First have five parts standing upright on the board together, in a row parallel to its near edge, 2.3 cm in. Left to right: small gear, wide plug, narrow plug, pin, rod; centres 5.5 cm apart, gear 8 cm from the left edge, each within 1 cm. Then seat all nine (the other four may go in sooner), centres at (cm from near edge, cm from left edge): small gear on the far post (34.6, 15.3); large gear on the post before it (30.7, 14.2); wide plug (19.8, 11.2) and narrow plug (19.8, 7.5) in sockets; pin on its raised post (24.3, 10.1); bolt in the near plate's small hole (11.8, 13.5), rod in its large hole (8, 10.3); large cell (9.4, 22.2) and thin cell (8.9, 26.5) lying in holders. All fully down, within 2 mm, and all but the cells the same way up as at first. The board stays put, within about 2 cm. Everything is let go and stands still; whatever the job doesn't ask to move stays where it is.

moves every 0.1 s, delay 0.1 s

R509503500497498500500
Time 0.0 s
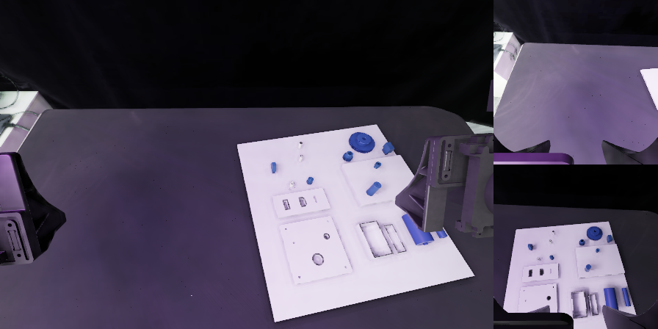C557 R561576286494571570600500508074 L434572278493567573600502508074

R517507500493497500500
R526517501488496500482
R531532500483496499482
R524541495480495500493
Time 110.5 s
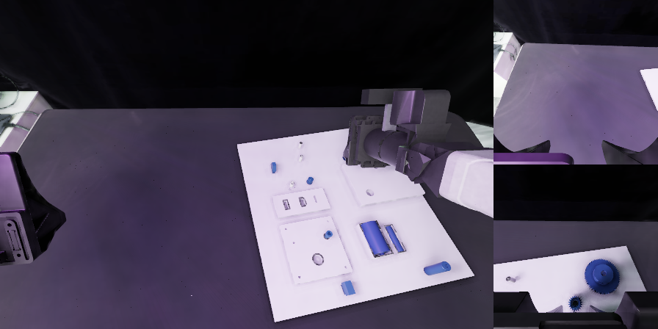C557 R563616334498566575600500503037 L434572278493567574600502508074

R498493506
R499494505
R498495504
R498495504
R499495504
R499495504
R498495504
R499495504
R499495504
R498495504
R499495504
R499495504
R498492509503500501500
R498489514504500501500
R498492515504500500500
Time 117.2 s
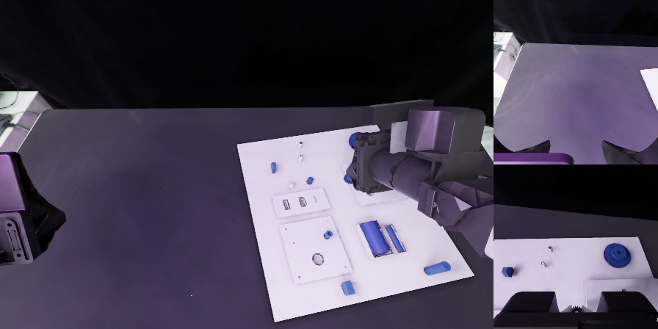C557 R553606313486565575598500518012 L434572278493567574600502508074

R478474469509489501490
R479479468508489501490
R481483467506489501490
R481487464505489501490
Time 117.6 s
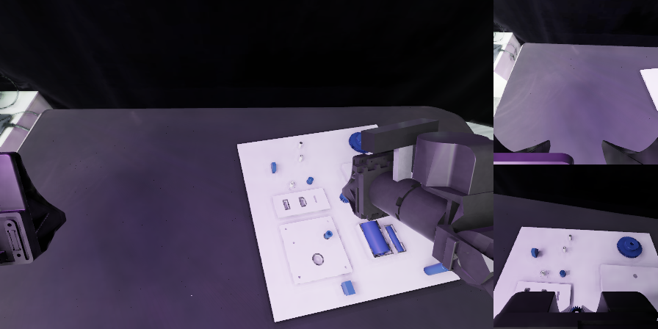C557 R547604300479563575596500527012 L434572278493567574600502508074

R486488473504491501490
R486490470504493501490
R486491466503494501490
R486493463503494501490
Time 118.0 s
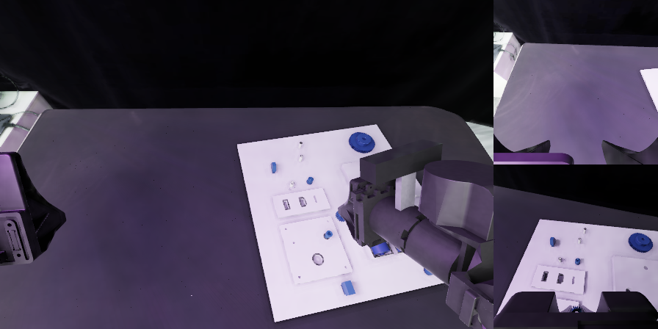C557 R542603290473562574594500534012 L434572278493567574600502508074

R485494462503494501490
R485496462503494501490
R485499461502494501490
R486502461501495501490
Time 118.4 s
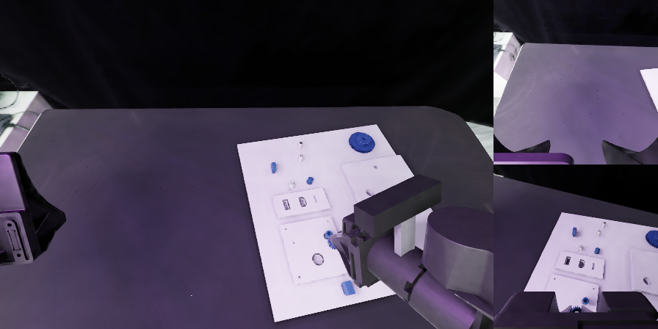C557 R536603278465560572590500544012 L434572278493567574600502508074

R488504462501496501490
R490506465501496501490
R491508472502497502490
R491508481504498502490
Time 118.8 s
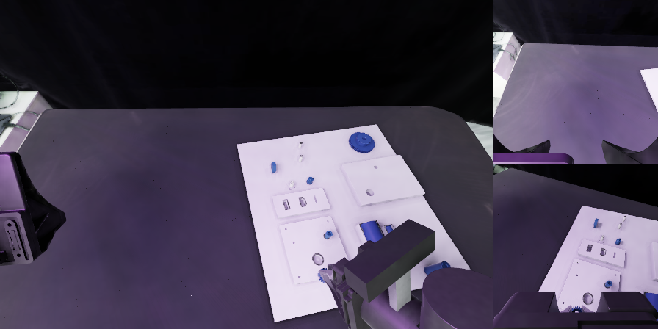C557 R530605266458559569586501551012 L434572278493567574600502508074

R494505490504500502490
R497502499504502502490
R499497507505503503490
R498497508505503503490
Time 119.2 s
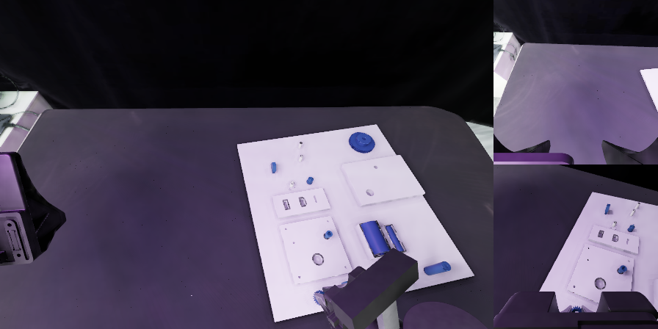C557 R530611261458561567585500552012 L434572278493567574600502508074

R498500507504502502490
R498502506503502502490
R498501506503501502490
R498500507503501502490
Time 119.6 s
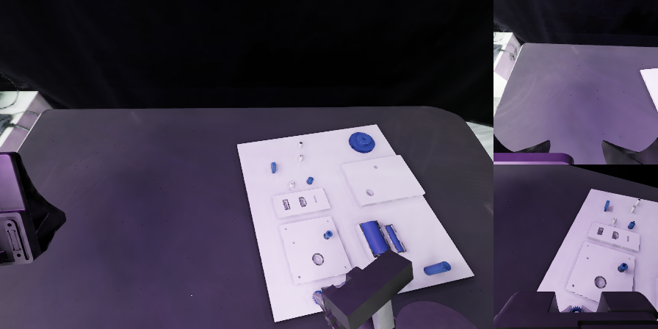C557 R530614261459563566585500552012 L434572278493567574600502508074

R498499507503501502490
R498496507504501502490
R498494507504501502490
R498492507505501503490
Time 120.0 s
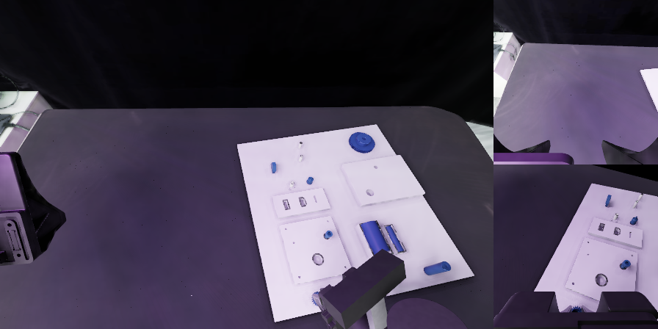C557 R530616261460564565585500552012 L434572278493567574600502508074

R498492507505501503490
R498492507505501503490
R498492507505501503490
R498492507505501503490
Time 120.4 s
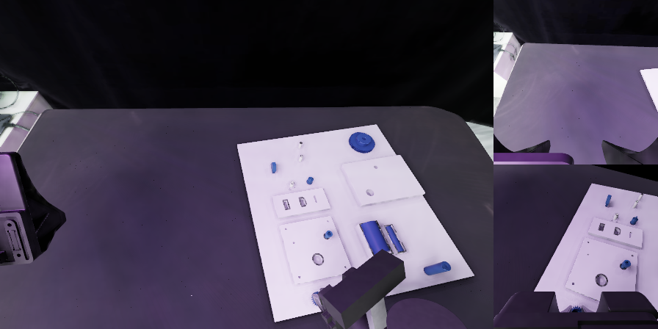C557 R530616261460564566585500552012 L434572278493567574600502508074

R498492507505501503490
R498492506504501502490
R498492506504501502490
R498492506504501502490
R498492507504501502490
R498492507504501502490
R498494506503501503490
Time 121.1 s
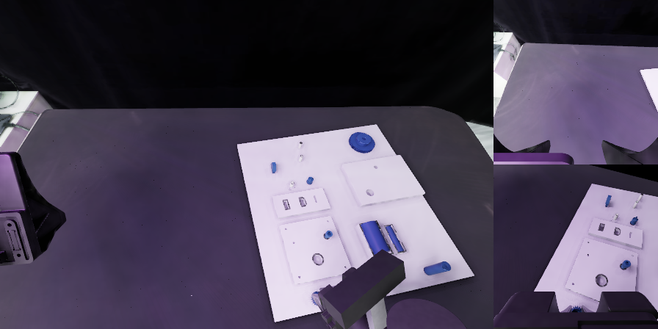C557 R530616261460564566585500552012 L434572278493567574600502508074

R498496507502501503490
R499498506501501503490
R498499505501500503490
R498497506502501503490
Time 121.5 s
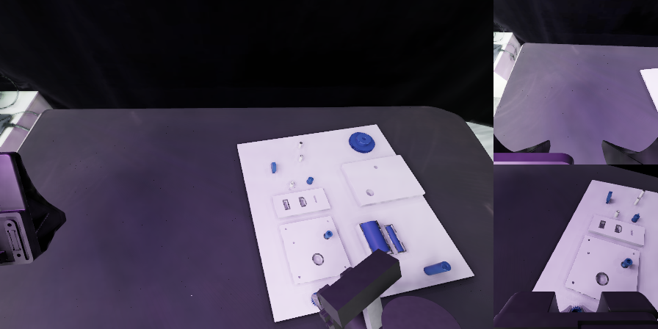C557 R530617261460565565586500552012 L434572278493567574600502508074

R499498505502501503490
R499498504502500503490
R499498504502500503490
R500498503502501502490
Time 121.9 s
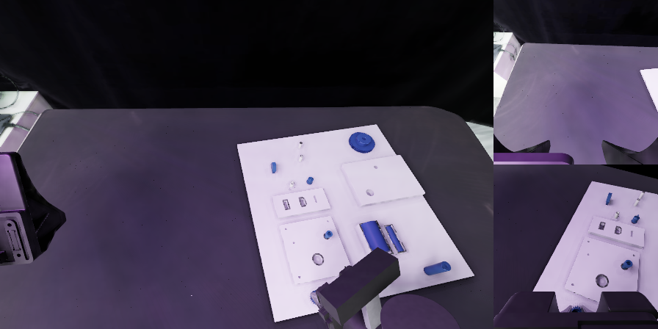C557 R530617262460564565586500552012 L434572278493567574600502508074

R500498503502501501490
R500498503
R500498502
R499498502
R500498502
R500498502
R500498503
R500498502
R500498502
R500498502
R500498502
R500498503
R500498502
R500498502
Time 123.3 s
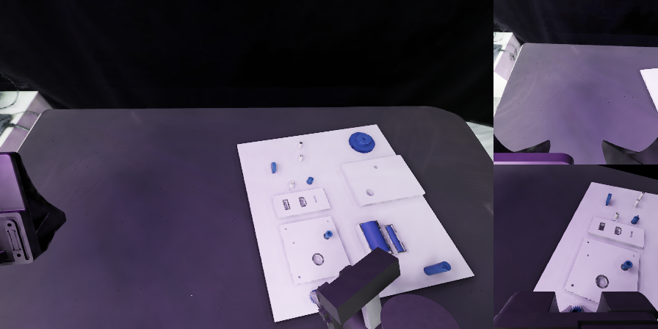C557 R530617262460564566586501552012 L434572278493567574600502508074

R500497502502500501490
R500495503503500501490
R499495502503500501517
R499495502503500501517
R500495502503500501517
R500494504503501501500
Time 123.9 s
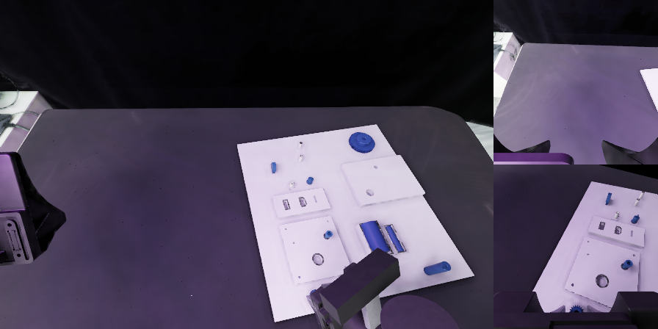C557 R530618261460564565586501552030 L434572278493567574600502508074

R499493504503501502500
R499492504503501502500
R498480506504501502500
R498467506505500503500
R497466521505503502500
R496467536504506502500
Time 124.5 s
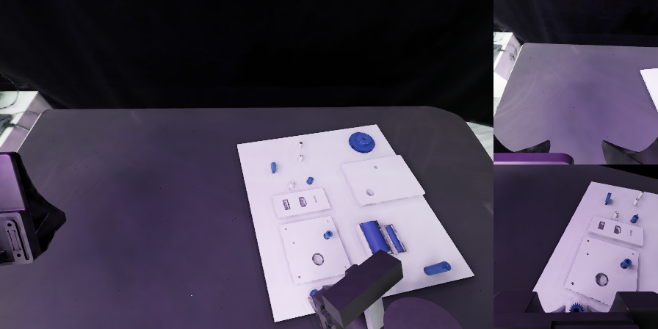C557 R530615262460563566586501551029 L434572278493567574600502508074

R494474548503508502500
R495479552503509501500
R493477550505508502500
R490472555508508504500
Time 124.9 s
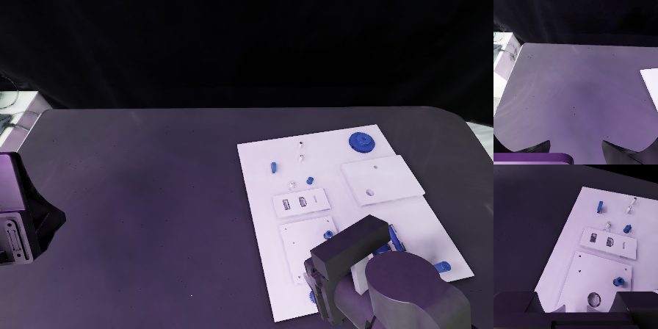C557 R528614272466568565589500546029 L434572278493567574600502508074

R489470559509509504500
R490472561508509504500
R491475561506510503500
R493478561505510502500
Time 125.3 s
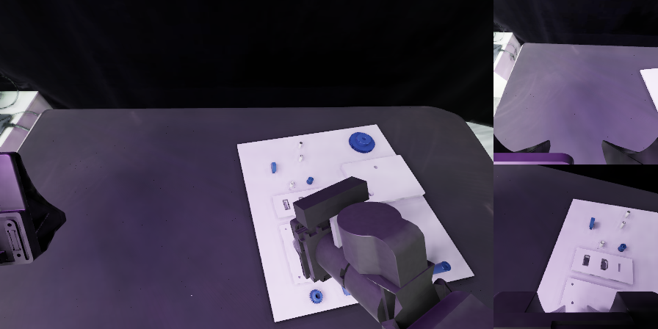C557 R525612286470567568592501540029 L434572278493567574600502508074

R495481553504509501500
R496483550504509501500
R497484549503509501500
R497485551502510501500
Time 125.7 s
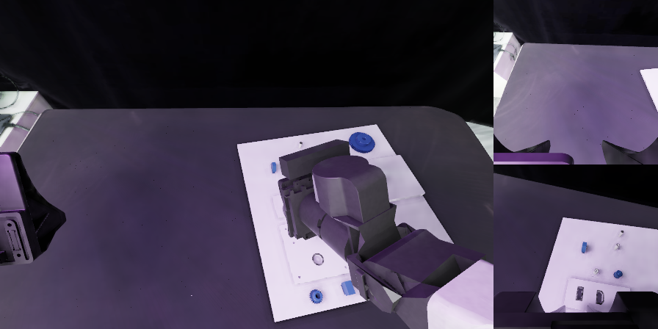C557 R521610301474566571594500534029 L434572278493567574600502508074

R498487551502510500500
R498489550501510500500
R500491545500509500500
R501494541500509500500
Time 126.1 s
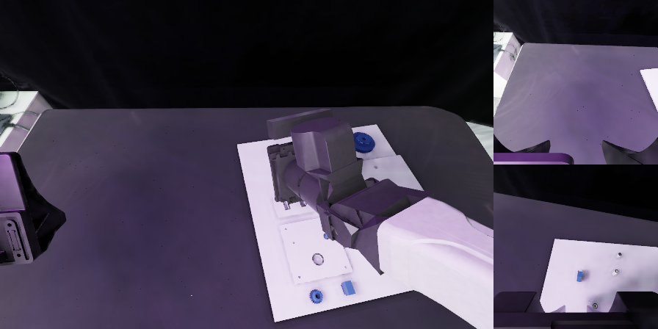C557 R518609316479565574596501527029 L434572278493567574600502508074

R504496534500508499500
R504497529500507499500
R506502519500506499500
R507504512500505500500
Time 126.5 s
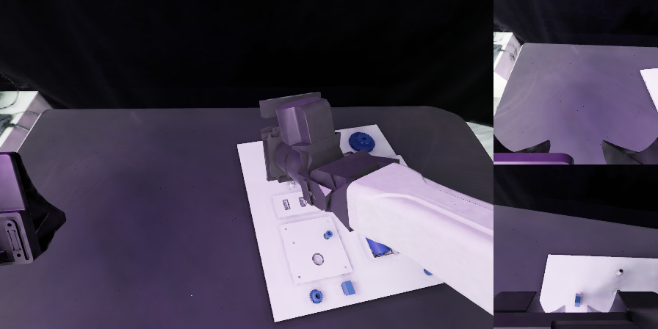C557 R516611324483565574598500522029 L434572278493567574600502508074

R508505508500504500500
R507505508501503500500
R507503508502503500500
R504501507502502500500
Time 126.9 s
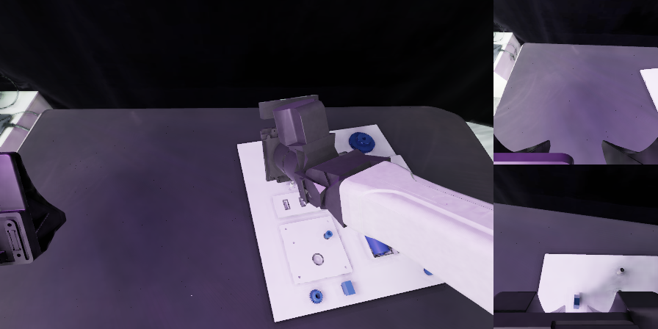C557 R517613324484566573598500521029 L434572278493567574600502508074

R500500506
R498500504502500501500
R496500504
R497499504
R498499504
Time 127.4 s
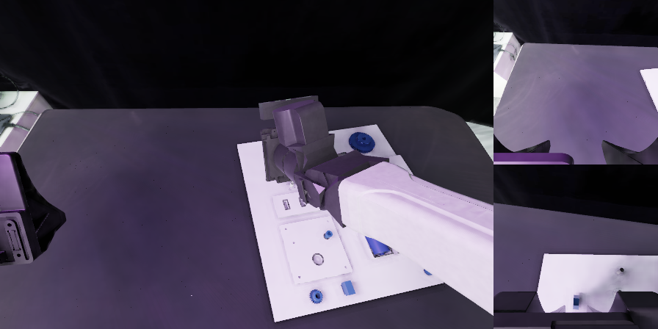C557 R517613324485566574598500520029 L434572278493567574600502508074

R499500505
R499499505
R498500504
R498500504
R499499504
R499500504
R499500504
R499500504
R499500504
R499500504
R499500504
R499500503
hold
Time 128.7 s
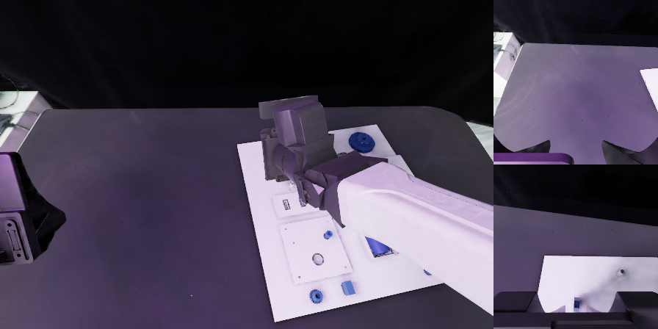C557 R516613325484565574598500520029 L434572278493567574600502508074

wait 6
R499498501
hold
R498495506502502501500
R496491512503504501500
R497493513503506501500
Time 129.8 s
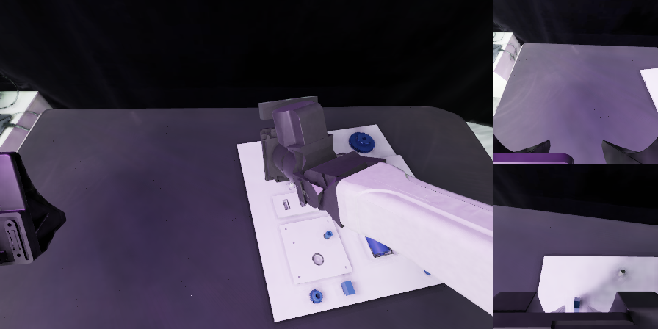C557 R516614325485565574598501519029 L434572278493567574600502508074

R496493513503506501500
R502494513503506501500
R507495514503505501500
R507499511502504500500
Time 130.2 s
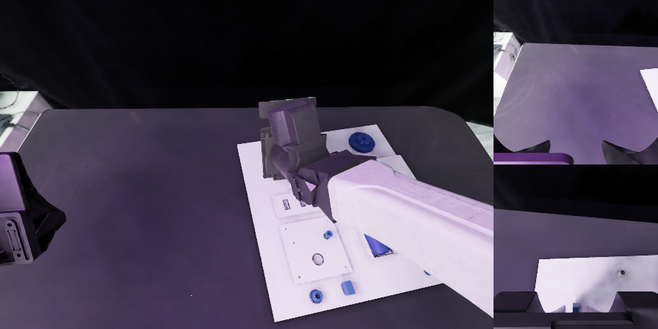C557 R516616327489565575599501514029 L434572278493567574600502508074

R505500507
R506500505501502500500
R506500503
R506501502
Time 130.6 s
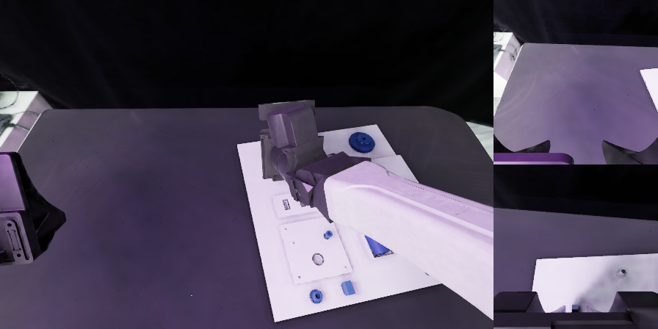C557 R516617328489565575599501514029 L434572278493567574600502508074

R504502500
R501502499499501499500
R499503497499500499500
R498503496
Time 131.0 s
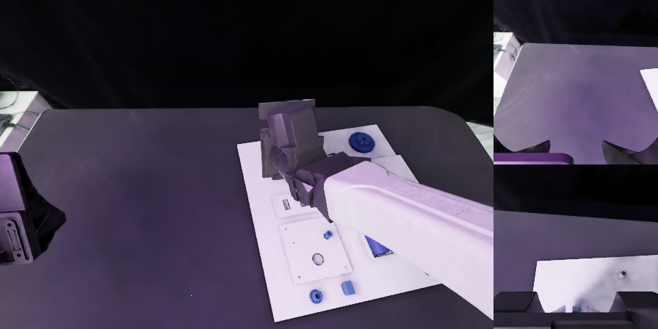C557 R516617328489564576599501513029 L434572278493567574600502508074

R499502497
R500502497
R500502497
R500502497
R500502497
R500502497
R500502497
R500502497
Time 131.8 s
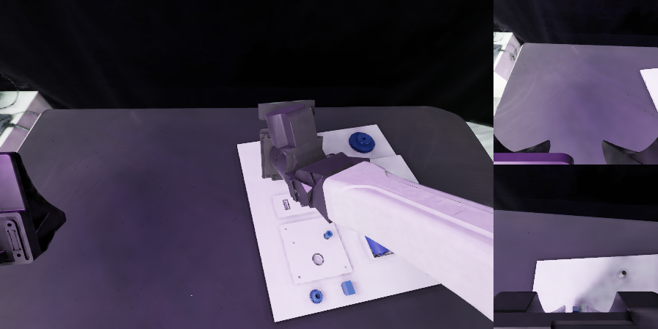C557 R516617328489564576599501513029 L434572278493567574600502508074

R501502498
R501502498
R501502498
R501502498
R501502498
R501502498499499499471
R501502498499499499471
R501502498499499499486
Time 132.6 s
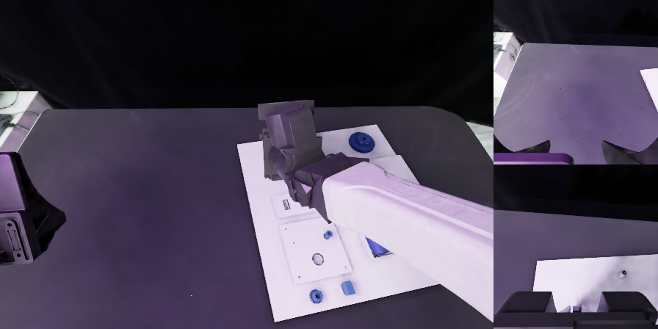C557 R516617328490564576599501513006 L434572278493567574600502508074

R501502498499499499495
R501502498499499499495
R501502498499499499495
R501502498
R501502498
R500502498
R501502498
R501502498
R500502498
R500502498
R501501498
R501501498
R501502498
R500502498
R500502498
R500501498
R500489499501500501495
R500476500502500501495
R499464501503500502495
R499452502505500503495
R507451493504498502495
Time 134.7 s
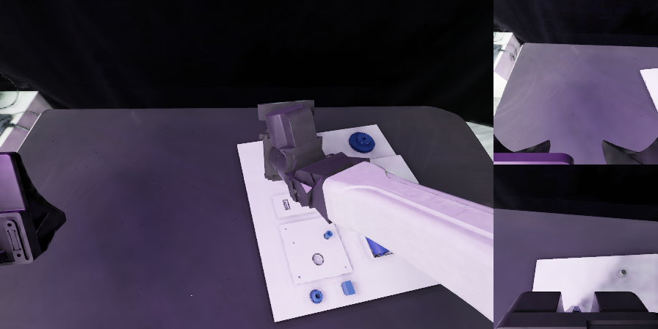C557 R517617327490566575599500513006 L434572278493567574600502508074

R514449488504497502495
R519448480506497503495
R524455472507497503495
R523465474506498503495
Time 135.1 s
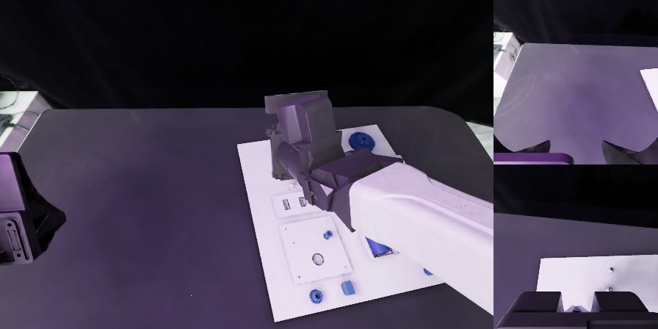C557 R521606320489564576599500515006 L434572278493567574600502508074

R522471475506498503495
R521472476507498503495
R522473473507498504495
R522471474509498504495
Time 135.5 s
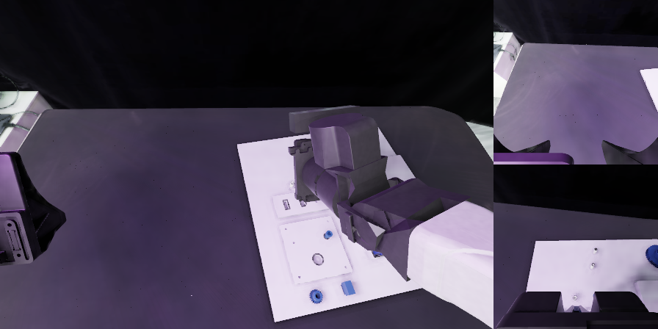C557 R529605308489565575599498516006 L434572278493567574600502508074

R522471475510498505495
R521473475510498504495
R519477477509498504495
R517481478508498504495
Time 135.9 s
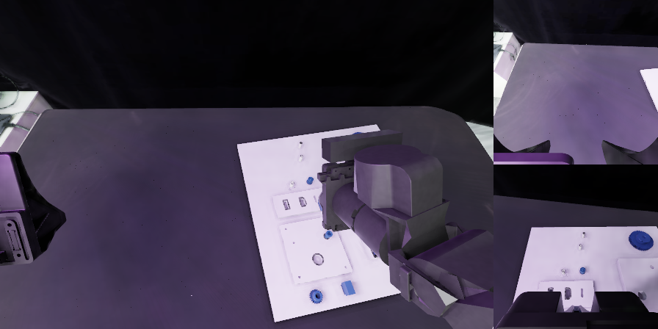C557 R537603296488564576599499516006 L434572278493567574600502508074

R517484478507497503495
R517486477506497503495
R519487475506497502495
R520489471506497502495
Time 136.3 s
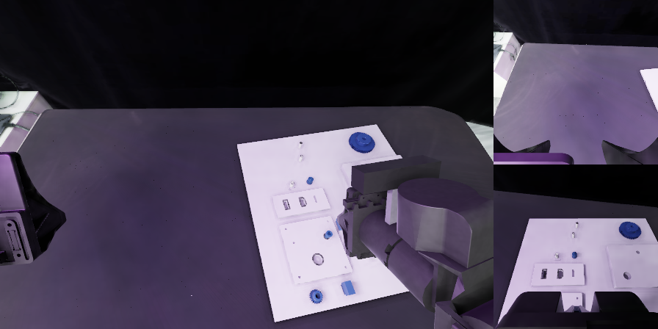C557 R544603288487562578599499517006 L434572278493567574600502508074

R521492468505497502495
R522497466504497502495
R522501465503497501495
R520504466502497501495
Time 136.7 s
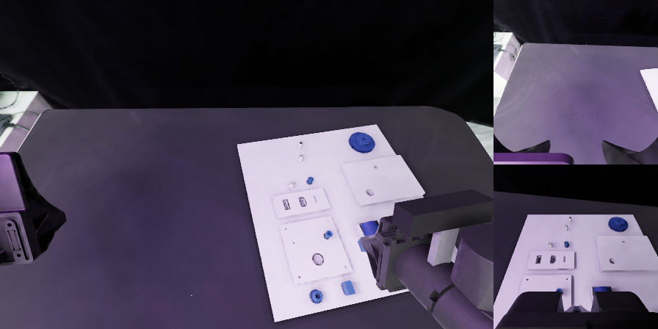C557 R552603277487558580599499517006 L434572278493567574600502508074

R515508471501496501495
R510509477501496501495
R507510482501496501495
R503506487501496501495
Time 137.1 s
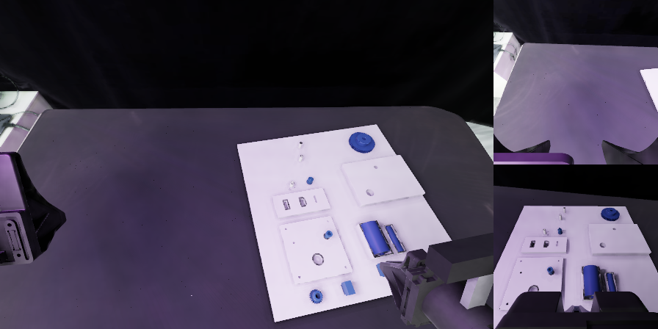C557 R557608269486558580598499518006 L434572278493567574600502508074

R501505494501497501495
R499504499
R499504502
R499503505502499501495
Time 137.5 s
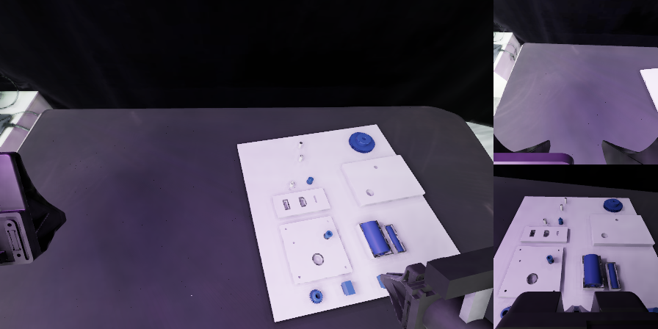C557 R558612266485560578598499520006 L434572278493567574600502508074

R499499508503499501495
R499497510505499501495
R499495510505499501495
R499492510506499502495
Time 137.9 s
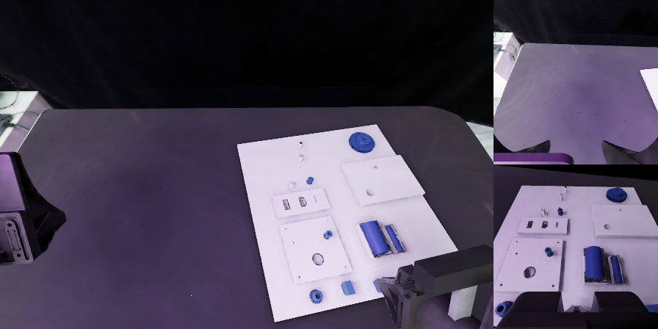C557 R558615266485563576598499520006 L434572278493567574600502508074

R499489510506499502495
R499488510507501502495
R499489509506502502495
R499489509506502502495
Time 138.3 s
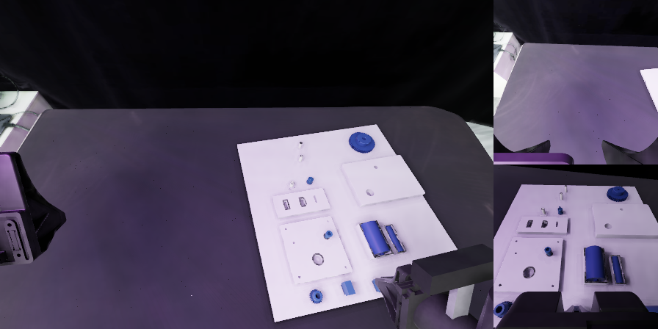C557 R558615266485563576598499520006 L434572278493567574600502508074

R499490508506502502495
R499490508506502502495
R499490508506502502495
R499489508506502502495
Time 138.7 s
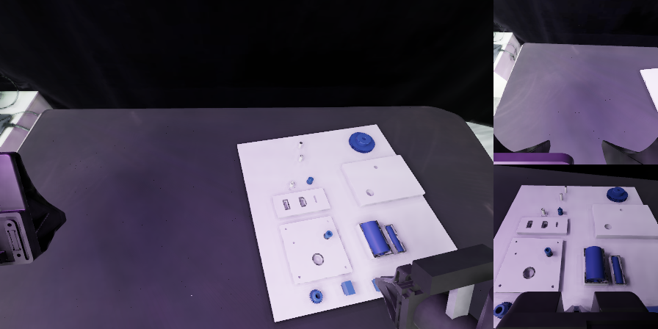C557 R558616266485563576598500520006 L434572278493567574600502508074

R499489508506502502495
R499489508506502502495
R500489508506502502495
R500489508506502502495
R500489508506502502495
R500489508506502502495
R500489508506502502495
R500490507505502502495
R500492506504501501495
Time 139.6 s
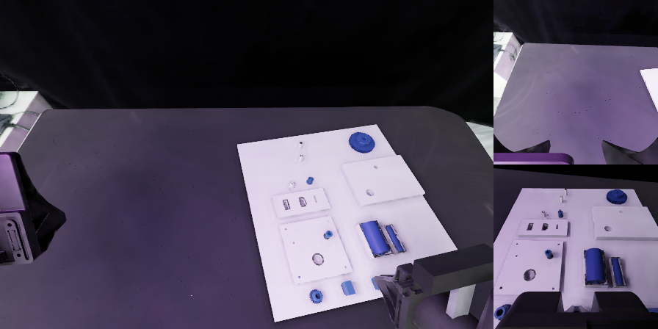C557 R557614267484561578598500519006 L434572278493567574600502508074

R500495504
R500496502
R500497501
R500497501
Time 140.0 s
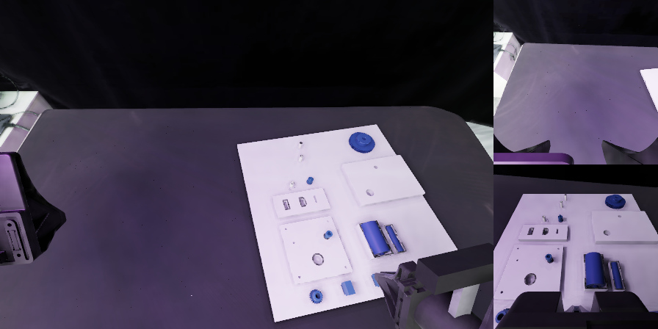C557 R557614268484560579598501519006 L434572278493567574600502508074

R501497501
R501497501
R501497501
R501497501
R501497501
R500497501
R500497501
R500497501
R501500501499501500495
R501503500498501500495
R501506499497501500495
R501508498496501499495
R501507499496500499495
R501508498496500499495
R501508498496500499495
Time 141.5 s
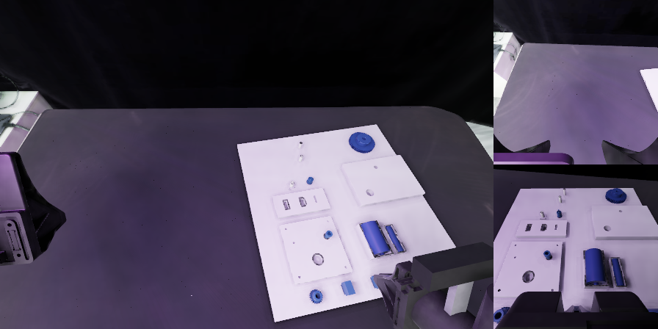C557 R557616267485563576598501518006 L434572278493567574600502508074

R500505499
R501504499
hold
hold
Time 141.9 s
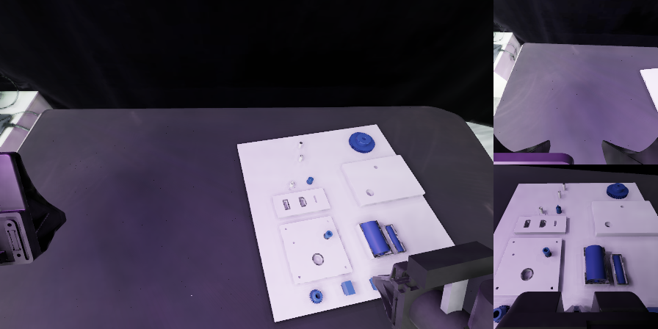C557 R557617267485564575598501518006 L434572278493567574600502508074

hold
hold
hold
hold
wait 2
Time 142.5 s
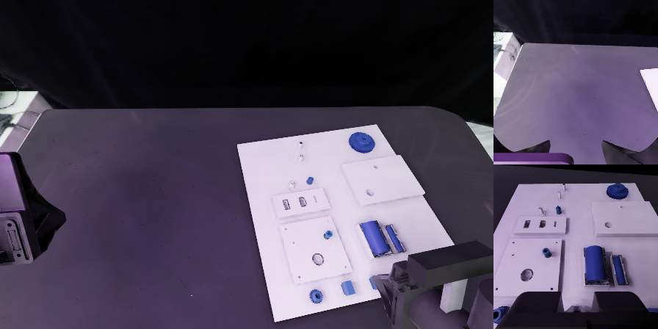C557 R557617267485564576598501518006 L434572278493567574600502508074

R500500499
R500498500500500500495
R500498500500500500517
R500498500500500500517
R500498500500500500516
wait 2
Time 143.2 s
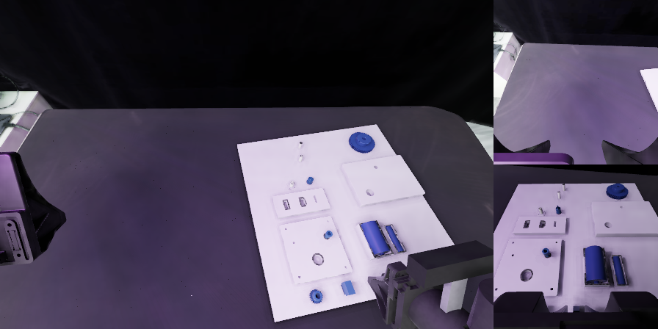C557 R557617267485564576598501518023 L434572278493567574600502508074

hold
hold
hold
R500486501501500500500
R500474502503500500500
